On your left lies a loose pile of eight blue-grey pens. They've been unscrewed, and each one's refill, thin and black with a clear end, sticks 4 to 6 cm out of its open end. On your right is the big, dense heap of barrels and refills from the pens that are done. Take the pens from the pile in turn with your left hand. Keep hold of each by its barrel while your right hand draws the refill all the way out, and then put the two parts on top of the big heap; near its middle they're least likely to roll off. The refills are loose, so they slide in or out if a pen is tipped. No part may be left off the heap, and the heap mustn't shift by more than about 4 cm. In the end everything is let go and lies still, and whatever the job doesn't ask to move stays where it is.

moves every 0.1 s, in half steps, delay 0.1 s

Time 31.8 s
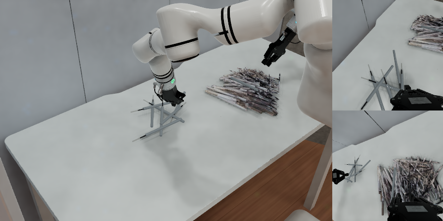C538 R592669535447583483565553554026e678576526 L512681492517588543595497468000e509581412

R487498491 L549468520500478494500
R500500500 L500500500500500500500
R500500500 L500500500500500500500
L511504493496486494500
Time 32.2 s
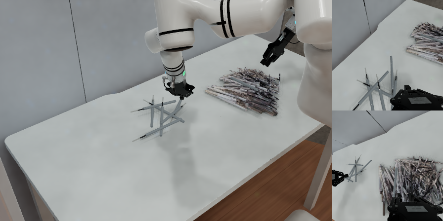C538 R591669535447583483565553554026e677576526 L515678493515588544597495476000e507576412

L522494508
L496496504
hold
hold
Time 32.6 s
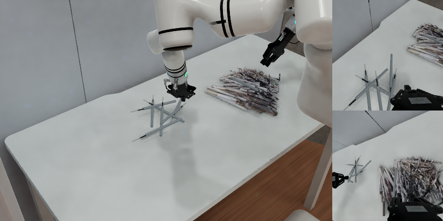C538 R591669534447583483565553554026e677576526 L517678493516588544597493478000e507575411

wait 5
L492488495500500500519
L487474491500500500519
L467484480496508504515
L456498469489516507500
L456514465485516509500
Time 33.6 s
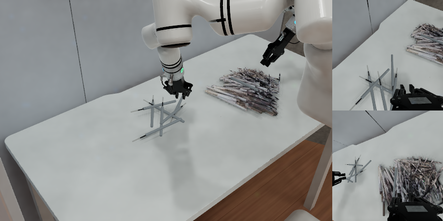C538 R591669534447583483565553554026e677576526 L513675491516589542596496473019e506574411

L470518476487518509500
L481518483490516505500
L495510492494508502500
L496512494494508502500
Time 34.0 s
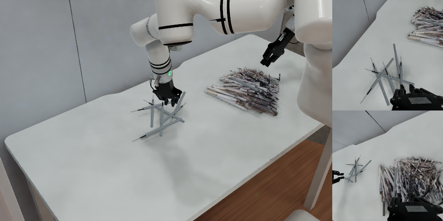C538 R591669534447583483565553554026e677576526 L506677486515593533593499462019e507575414

L494516494494514506500
L494516494492512505500
L498514494492510503500
L496512494494510504500
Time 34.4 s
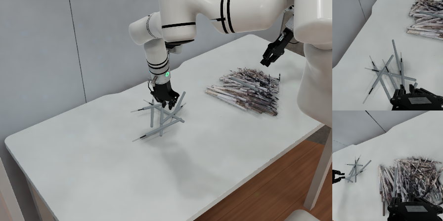C538 R591669534447583483565553554026e677576526 L503680485513595527589500455019e509576418

L500514496494512504500
L500518496492514505500
L504514498494510504500
L506508498496504502500
